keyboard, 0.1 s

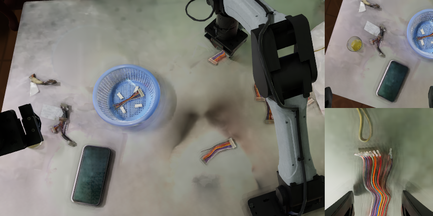R 87 845 501, 0 100 0, 69 0 -72, 49. L -343 542 177, -15 88 45, 96 2 28, 98. Camera 864, -10 93 36, 99 11 0

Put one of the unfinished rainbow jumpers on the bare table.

R> f1 s1 x1
